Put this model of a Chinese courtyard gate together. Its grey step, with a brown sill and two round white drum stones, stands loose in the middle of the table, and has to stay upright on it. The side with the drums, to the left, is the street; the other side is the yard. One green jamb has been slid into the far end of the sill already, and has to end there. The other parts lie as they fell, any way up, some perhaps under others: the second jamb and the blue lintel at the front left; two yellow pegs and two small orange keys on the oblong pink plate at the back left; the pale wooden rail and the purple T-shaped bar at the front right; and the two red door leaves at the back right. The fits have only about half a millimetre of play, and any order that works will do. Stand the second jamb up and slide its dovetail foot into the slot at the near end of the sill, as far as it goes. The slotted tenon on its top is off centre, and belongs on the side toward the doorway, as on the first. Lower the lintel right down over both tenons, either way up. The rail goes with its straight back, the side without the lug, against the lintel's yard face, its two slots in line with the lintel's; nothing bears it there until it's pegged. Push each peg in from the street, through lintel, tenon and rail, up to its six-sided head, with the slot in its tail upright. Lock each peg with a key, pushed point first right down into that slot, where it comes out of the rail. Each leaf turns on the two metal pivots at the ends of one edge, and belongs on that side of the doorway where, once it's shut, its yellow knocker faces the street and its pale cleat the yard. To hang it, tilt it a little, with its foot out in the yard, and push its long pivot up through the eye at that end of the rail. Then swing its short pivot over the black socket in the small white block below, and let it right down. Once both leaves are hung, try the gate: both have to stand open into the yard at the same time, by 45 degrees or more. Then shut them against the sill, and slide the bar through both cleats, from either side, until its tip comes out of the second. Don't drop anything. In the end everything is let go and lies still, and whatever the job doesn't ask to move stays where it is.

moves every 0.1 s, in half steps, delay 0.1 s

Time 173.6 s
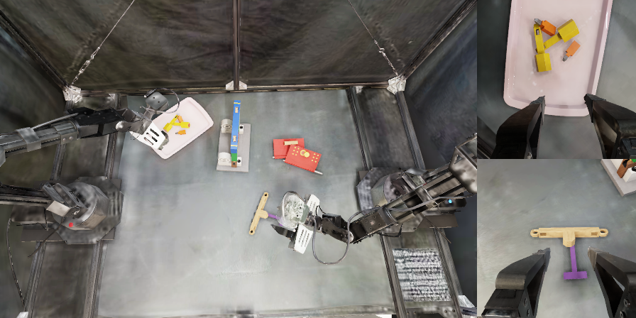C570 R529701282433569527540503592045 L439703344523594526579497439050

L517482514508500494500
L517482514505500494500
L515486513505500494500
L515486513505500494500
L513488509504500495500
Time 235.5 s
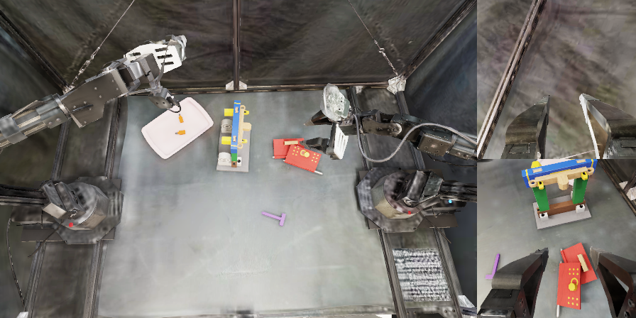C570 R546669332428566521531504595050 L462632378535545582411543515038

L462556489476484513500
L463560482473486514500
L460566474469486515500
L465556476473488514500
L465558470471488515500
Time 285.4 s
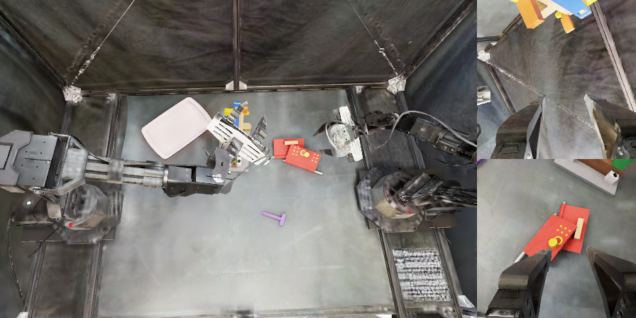C570 R562690334438578506470470590041 L514646340541528587422461549050

R523526483506474502500 L502442523527530520500
R517520486505480504500 L497444519529530519500
R513516488502484504500 L497448516530528520500
R509512489497494503500 L495450512530528520500
R506508490 L492454509530528523500
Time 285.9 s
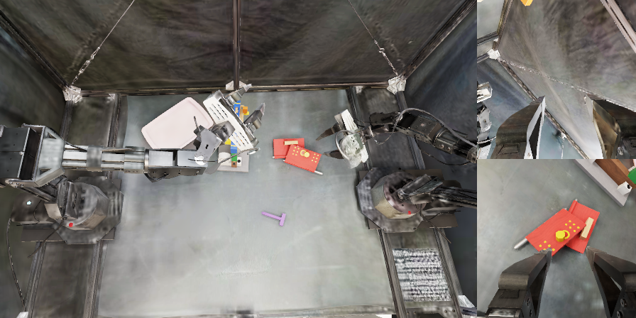C570 R565693333436576501457462582041 L514638343555519581443438554050

R503506490 L491458508530526523500
R503506490 L490460505530526523500
R502506491 L487464502530524523500
R502506491 L487466500532524524500
R502504494 L484470500532524524500
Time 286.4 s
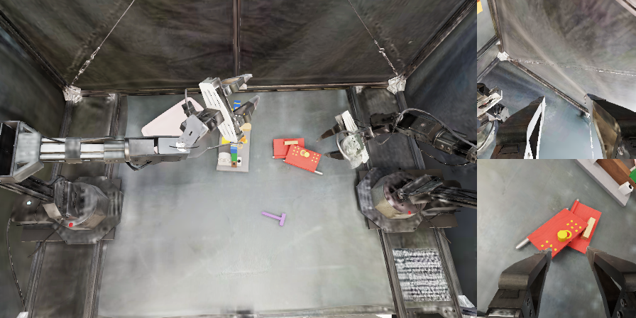C570 R565694332435576500457463583041 L512633344567515573467418547050

R501502496 L484474497533524523500
L483478496535524524500
L481482494533522526500
L479484490533522526500
L479488490533522526500
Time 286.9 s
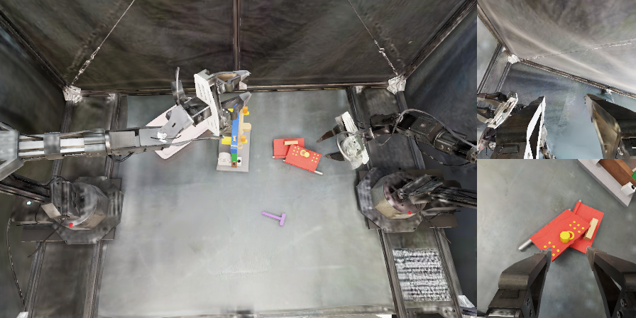C570 R566694331435576499457464583041 L508631343576513564491405529050

L478492489533522526500
L477494491533520526500
L475498489533520526500
L473502488535520527500
L472506487534520528500
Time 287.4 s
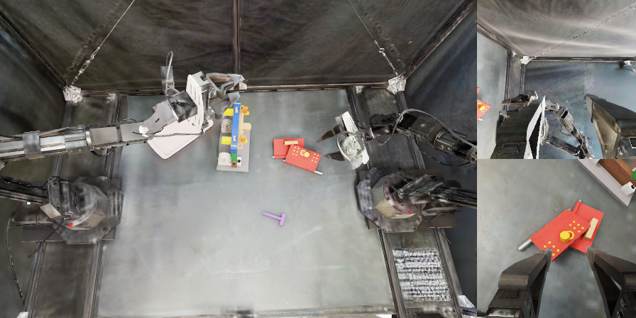C570 R566694331435576499457464583041 L502632340582515555514401505050

L472508487534520528500
L470512485532520527500
L469514487532520527500
L468518486532520527500
L468520486534520528500
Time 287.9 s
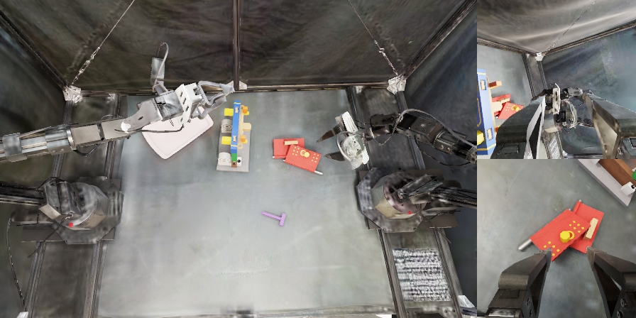C570 R566694331435576499457464583041 L495636338586521547534409478050

L466524487534520528500
L465526486531520529500
L463530487531520529500
L462530486531520529500
L459534486531520532500
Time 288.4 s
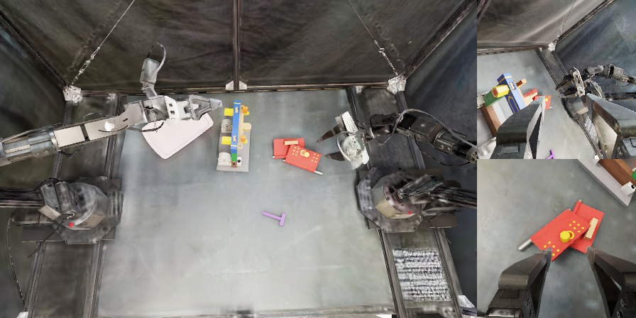C570 R566694331435576499457464583041 L486642335587529539547426452050

L459536486531520532500
L458538488531520532500
L458540488529520530500
L455542488528520532500
L454544487527520530500
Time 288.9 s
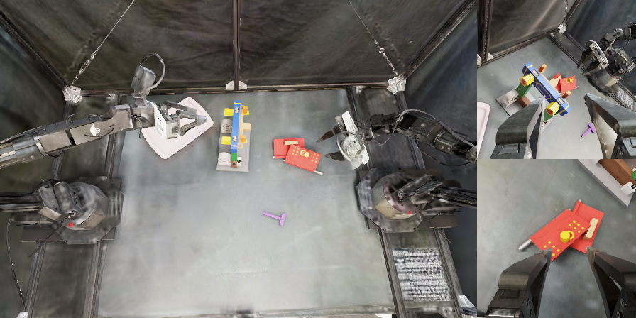C570 R566694331435576499457464583041 L475652331584543534552454428050

L449546489527522530500
L449546489525522532500
L449548489524520531500
L452546488522520529500
L467534493514514520500
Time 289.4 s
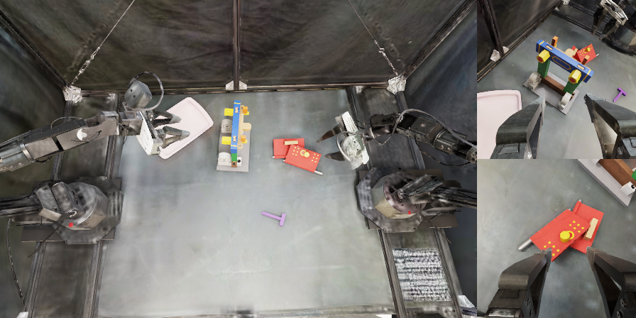C570 R566694331435576499457464583041 L464660329578554531548480414050

L470530495511510518500
L474526494510510516500
L475524495510510516500
L480522499507508514500
L486518498505506510500
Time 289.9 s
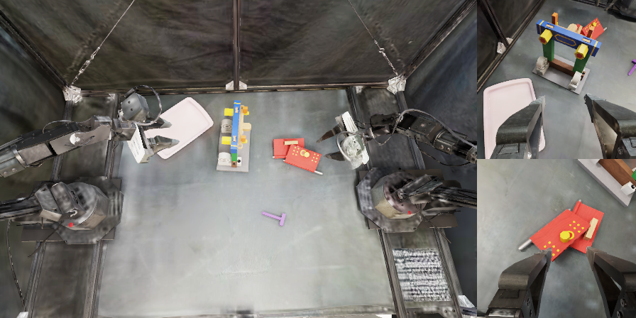C570 R566694331435576499457464583041 L458665328574561530542493410050

L488516498504504508500
L490514499502504507500
L490514499502506507500
L490514499504504508500
L491512498502504507500
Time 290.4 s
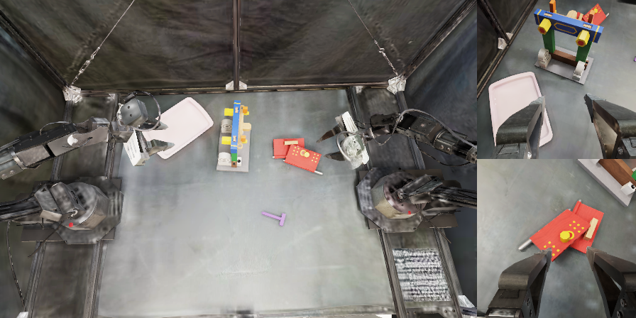C570 R566694331435576499457464583041 L454668328571564530539499408050

L497508497
L500506497
L503504500
L502504501
L503504503
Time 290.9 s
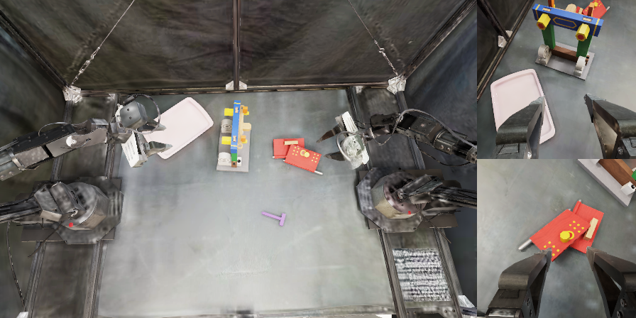C570 R566694331435576499457464583041 L453668328570565529538501407050

L504504501
L503504500
hold
hold
hold
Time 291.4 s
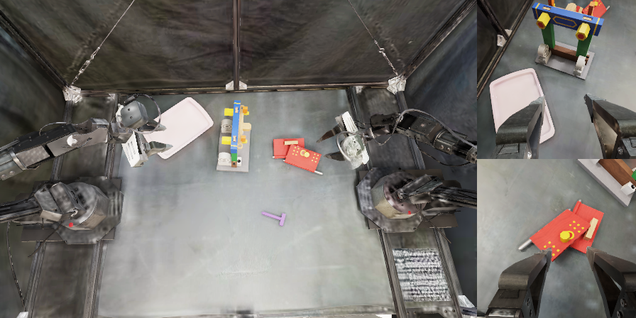C570 R566694331435576499457464583041 L453669328570565529538500407050

hold
hold
R492512501
R483524499
R477538496
R477540493
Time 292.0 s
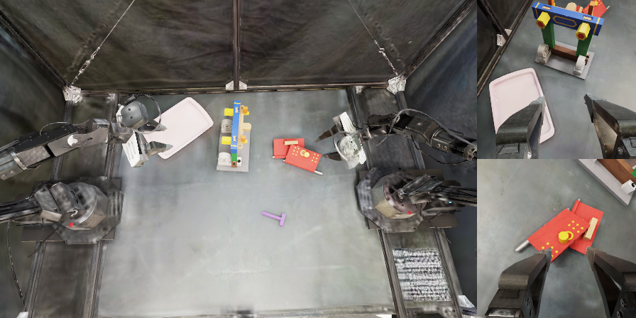C570 R563697332435576500458464583041 L454669328570565529538500407050

R480536496
R485526496
R487520494
R490518494
R489518491
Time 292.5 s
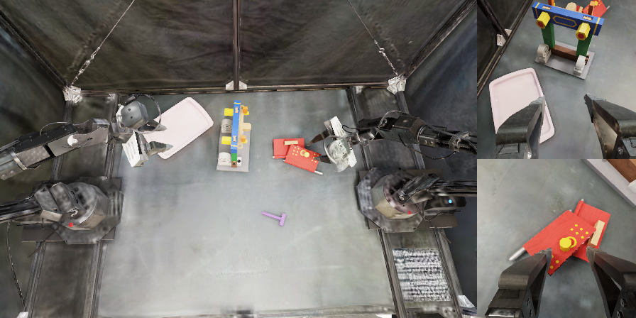C570 R560703332435576500458464584041 L454669328570565529538500407050

R491516492
R492512491
R492512491
R491512492
R494510492
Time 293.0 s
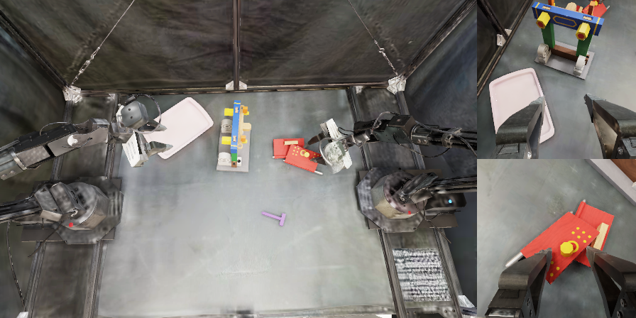C570 R558706332435576500458464584041 L454669328570565529538500407050

R496504492
R498502493
R498500493
R500500494
R500500494
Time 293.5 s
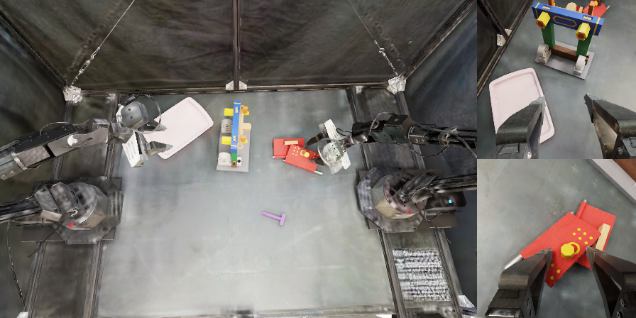C570 R558707332435576500458465584041 L454669328570565529538500407050

R500500494
R500500494
hold
hold
hold
hold
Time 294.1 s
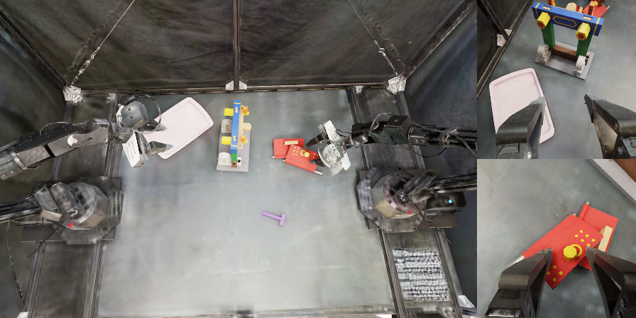C570 R558707331435576499457465583041 L454669328570565529538500407050

R502498501500500500460
R500500500500500500460
R502500501500500500475
R502500501500500500487
R500500500500500500487
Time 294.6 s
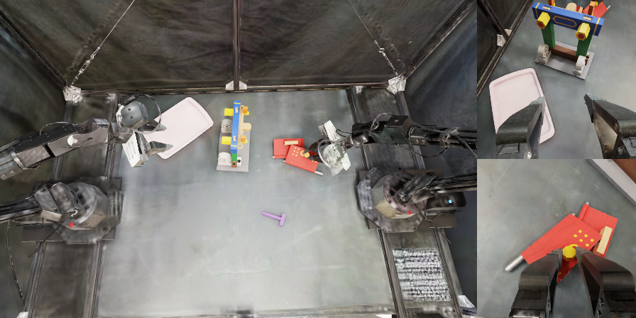C570 R558707331435576499457464583014 L454669328570565529538500407050

R500500503500500500487
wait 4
R500490500
R498478499
R500454500497502503490
R503434503496504505490
R520422496489512504490
R536420489482516503490
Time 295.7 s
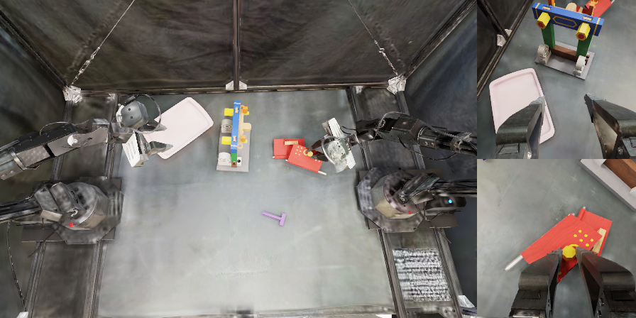C570 R560698329435576497461470587014 L454669328570565529538500407050

R543432484477520499490
R543446484474524496490
R523464488473526495490
R504476495470526495490
R487482502469526497490
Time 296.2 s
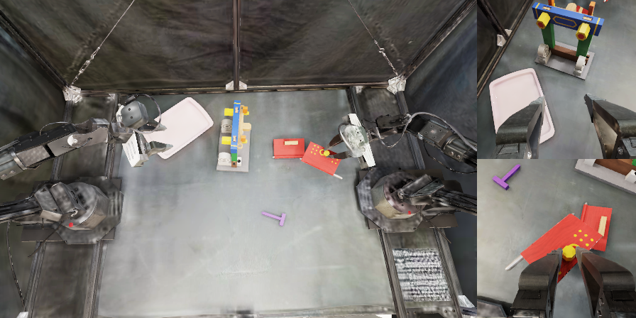C570 R567688325436577493479491597014 L454669328570565529538500407050

R479486506469528497490
R476488506470526498490
R472488505470526498490
R472488505469526497490
R472488505469526497490
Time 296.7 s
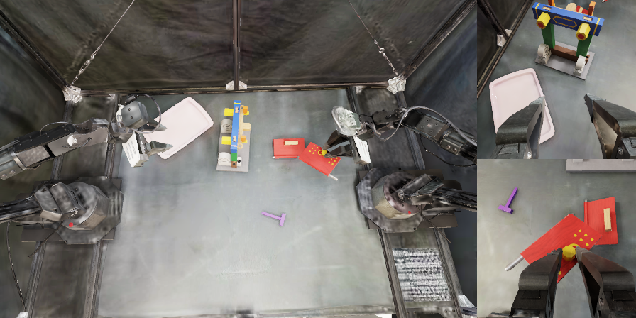C570 R564687326437577487502518598014 L454669328570565529538500407050

R472488505470526495490
R471488504470526495490
R471486504470526495490
R471488504470526495490
R469488503471526494490
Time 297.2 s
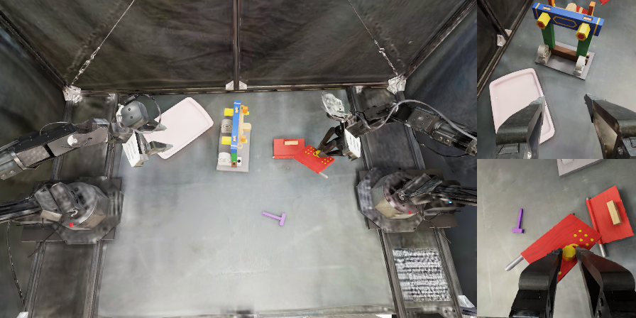C570 R560686325438576481525542587014 L454669328570565529538500407050

R469488503471526494490
R469488503471526494490
R469490503471526494490
R467488501474526494490
R467488501472526492490
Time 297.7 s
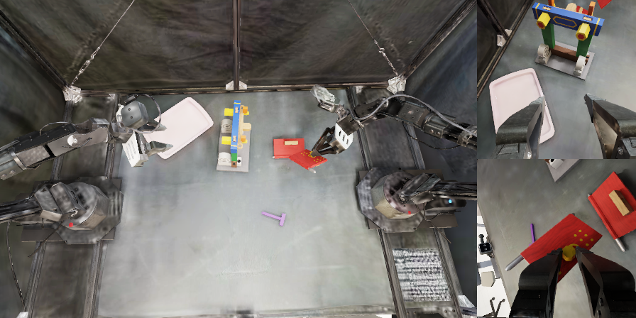C570 R555686325439576475547559565014 L454669328570565529538500407050

R467488501472526492490
R467490501472526492490
R466492500474526491490
R467490498474524491490
R466490500474524491490
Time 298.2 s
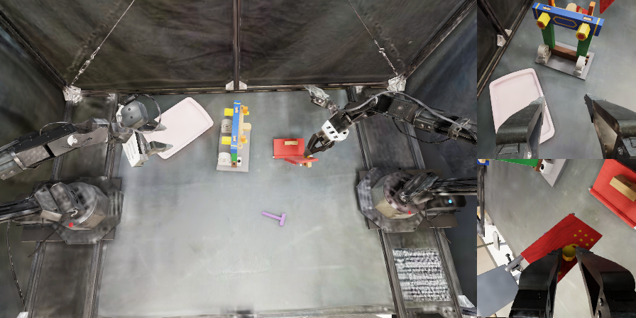C570 R550686324441575470566566537014 L454669328570565529538500407050

R466492500474524491490
R464492499475526489490
R466492497475526489490
R449498504475524489490
R437508512475524489490
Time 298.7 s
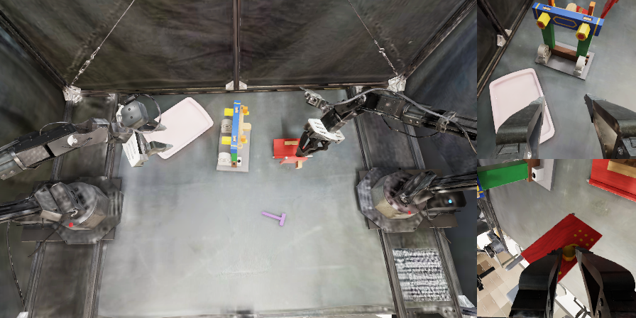C570 R545687324443574465578562505014 L454669328570565529538500407050

R425518520479522490490
R421524522485518493490
R425524520488516495490
R447512513494508498490
R451504508497504500490
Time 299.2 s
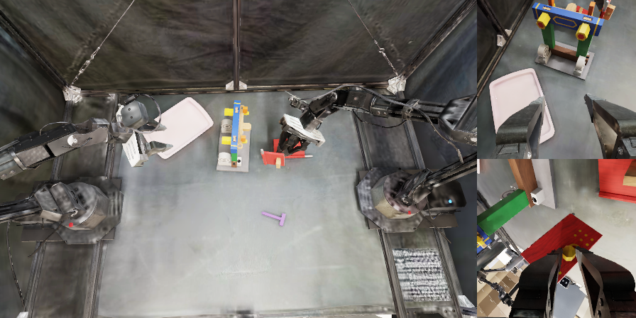C570 R532694327444574462583554484014 L454669328570565529538500407050

R453502510499504502490
R452504507499504502490
R458500506
R464498506503502503490
R469492505
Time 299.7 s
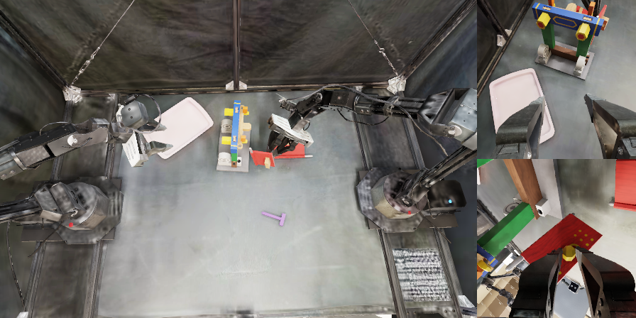C570 R525698328445574461583551479014 L454669328570565529538500407050

R472490502
R472488502
R469488503
R469486503
R473486501
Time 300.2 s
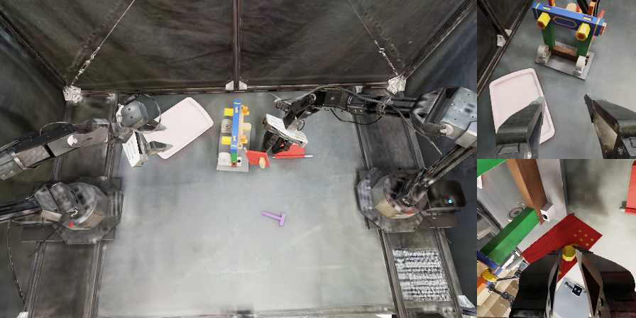C570 R522698329445574462583551478014 L454669328570565529538500407050

R480484502
R486486501
R487484502
R487484502
R492488501
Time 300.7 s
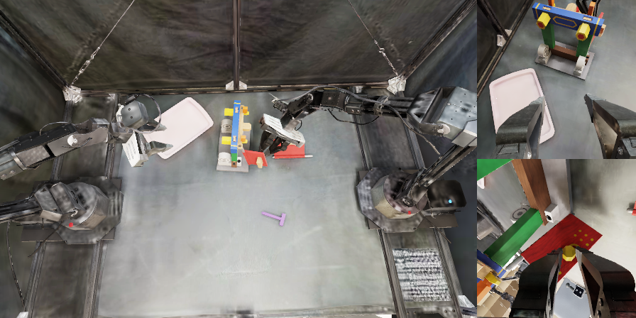C570 R520698329444574462583552479014 L454669328570565529538500407050

R492488501
R493490502
R494490500
R496492502
R496494502
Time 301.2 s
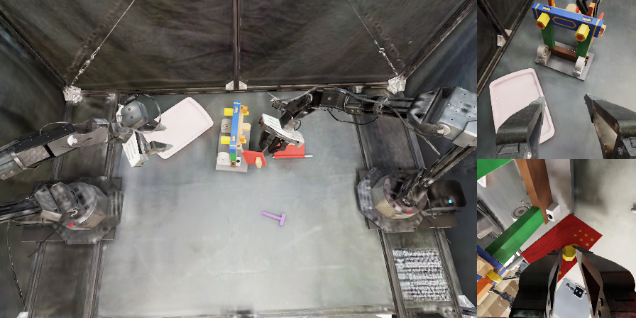C570 R519697329443574463582553480014 L454669328570565529538500407050

R502498501
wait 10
R500502500
R497500500
hold
R496500502
R496498502
R496498502
R496498502
R496498502
R496498502
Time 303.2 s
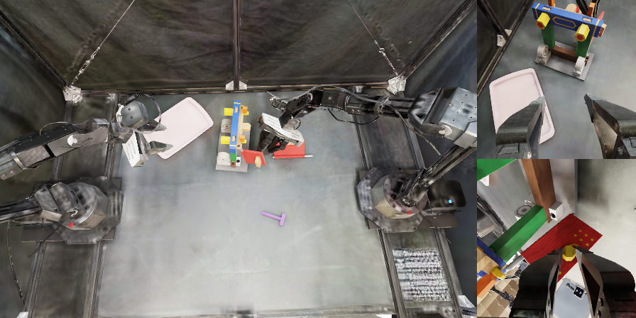C570 R519696329444574463582553481014 L454669328570565529538500407050

hold
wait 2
R501504498
R498502499
R498500499
R497496497
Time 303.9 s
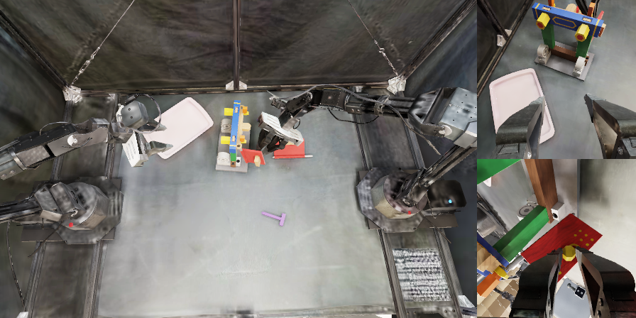C570 R518696329443573463582553480014 L454669328570565529538500407050

R497494495
R494492495497502503490
R490488494498502506490
R490484497499502510490
R491482498501502511490
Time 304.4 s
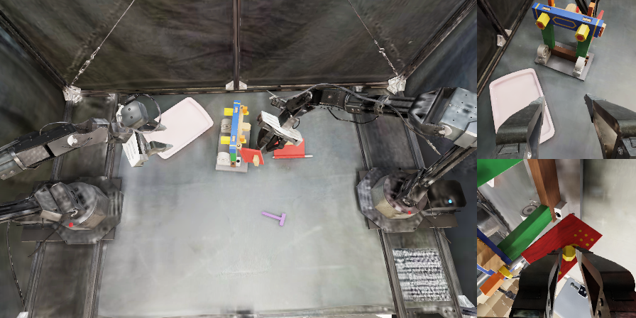C570 R517695329441572463581555478014 L454669328570565529538500407050

R494484498501502511490
R497486497501502508490
R500492497
R501494498
R503494500
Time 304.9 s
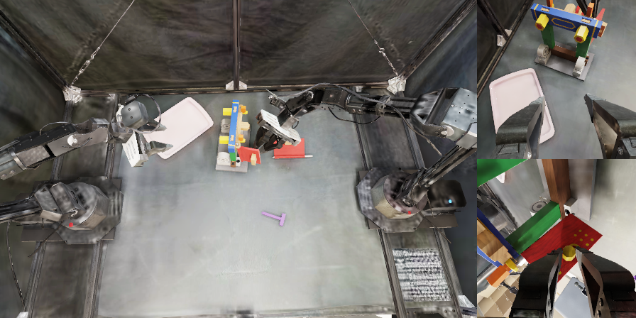C570 R515693329438569463578559478014 L454669328570565529538500407050

R504496498
R504496498
R504496498
hold
hold
hold
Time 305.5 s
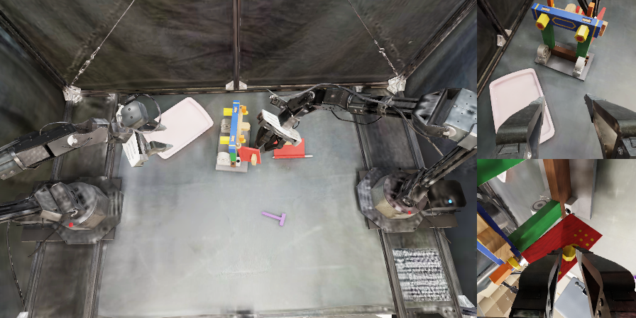C570 R516692329437569464577559478014 L454669328570565529538500407050

hold
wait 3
R497502500502500504490
R496502502501500508490
R494504500501500511490
R494506500501500514490
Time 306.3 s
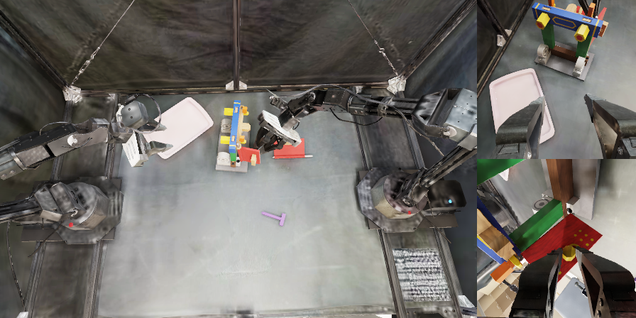C570 R515692329434566464575563479014 L454669328570565529538500407050

R496508502500500513490
R497510500499502510490
R497512500
R499514502
R502516501
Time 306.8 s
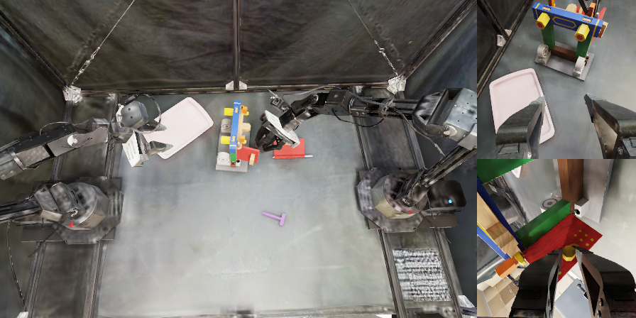C570 R514692329429561465569569480014 L454669328570565529538500407050

R503518500
R503520500
R500522500
R500520500
R503520500
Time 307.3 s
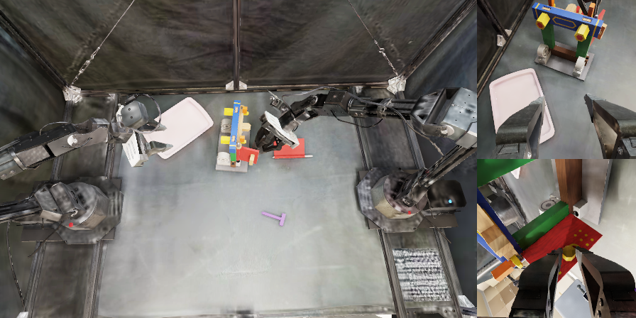C570 R514693329429561465569569480014 L454669328570565529538500407050

R503518500
R503518500
R501516498
R501516498
R501516498
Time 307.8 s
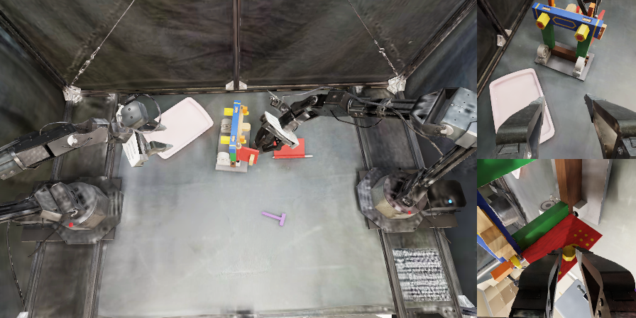C570 R514693329428560465569570479014 L454669328570565529538500407050

R500500500500500500490
R500500500
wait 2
R501500498498502499490
R503500497497504497490
R504502495495504496490
R501498496495504496490
R500498497
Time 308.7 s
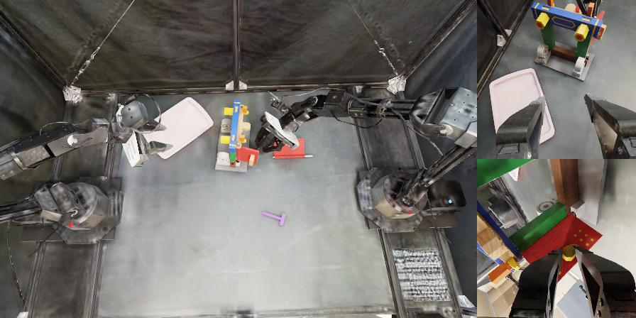C570 R514694329429561466569568476014 L454669328570565529538500407050

hold
R500500500
R502504501
R500506500502500501490
R500510500
R499512502499502502490
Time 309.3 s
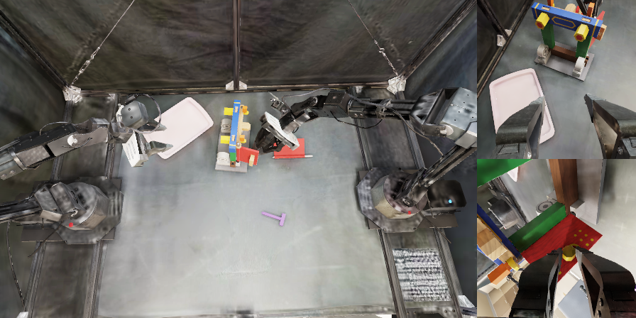C570 R514694329428561466569568476014 L454669328570565529538500407050

R500512503
R500510503
R502508501
R502508501
R500506503
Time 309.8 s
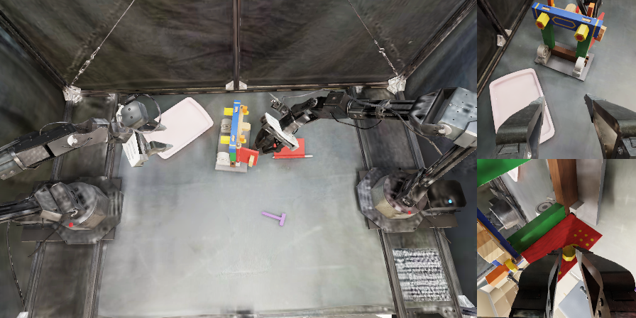C570 R514695329428560466568569476014 L454669328570565529538500407050

R502506501
hold
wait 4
R502502501502500501517
R500502503502500501517
R500500500500500500514
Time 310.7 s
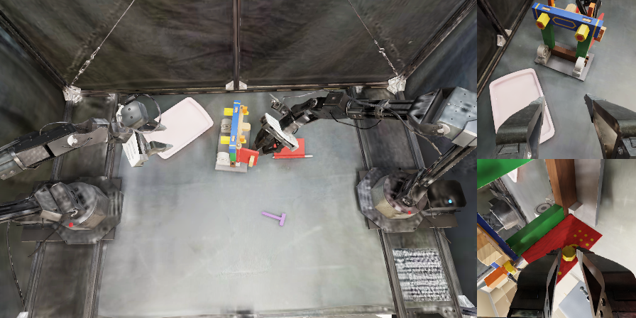C570 R514696329427560467568569475028 L454669328570565529538500407050

R498496496
R498496496
R498496496
R497496497
R506488502
R513482506
R536466504501498498500
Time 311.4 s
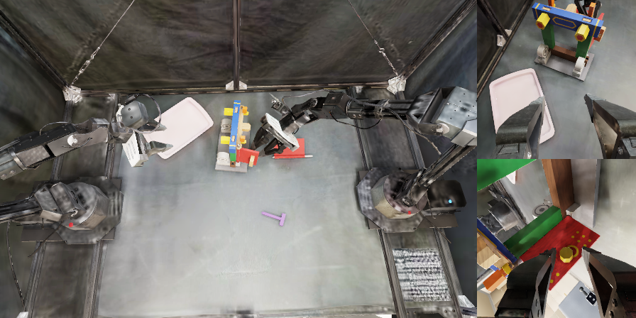C570 R515695329428560466569568475030 L454669328570565529538500407050

R556454503501496496500
R568460484502490491500
R573470473503486487500
R571476463504484485500
R574484463506486481500
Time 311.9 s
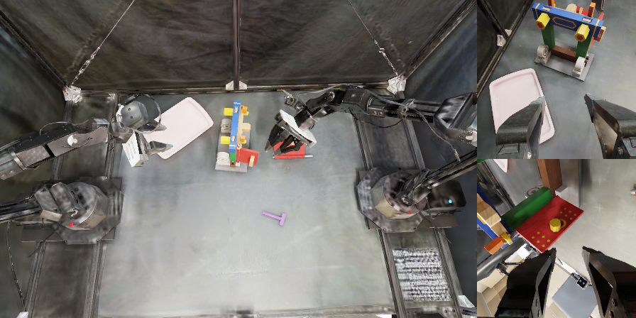C570 R529688325436566461576563481030 L454669328570565529538500407050

R578490464508486478500
R581494464508488478500
R558498475506490484500
R558500481507492482532
R568504482508494478532
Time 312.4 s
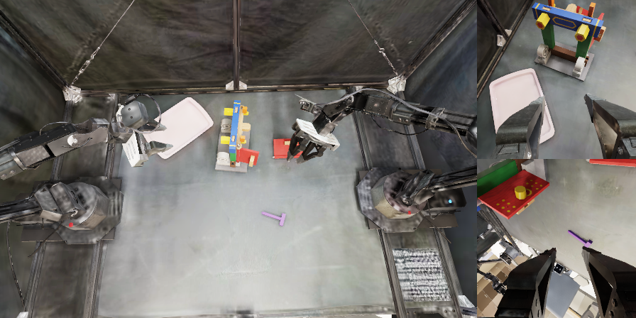C570 R543686318449576460585552490042 L454669328570565529538500407050

R581504479511494475520
R557504485507494482500
R551510501512496476500
R555516513516498466500
R531520537522498461500
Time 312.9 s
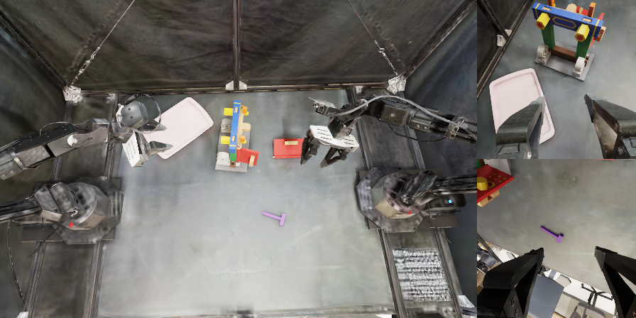C570 R558688317466587465594534496061 L454669328570565529538500407050

R502520559527496462500
R473520575530498468500
R462520578530498471500
R465514560524498478500
R465510554521500484500
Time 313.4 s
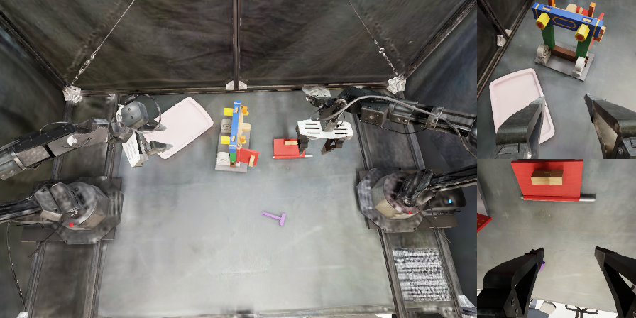C570 R556692330490598482599510500061 L454669328570565529538500407050

R466510550522500487500
R467508545520500488500
R469506537518500491500
R474504528512500495500
R476502525511500496500
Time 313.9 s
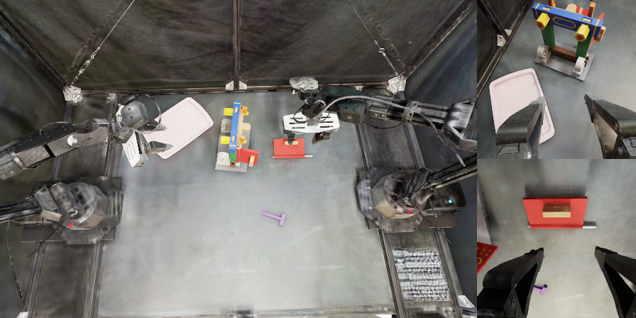C570 R551694338498600494600502500061 L454669328570565529538500407050

R479502522511500496500
R479502519510500498500
R479500516510500498500
R480500517510500498500
R480500517510498498500
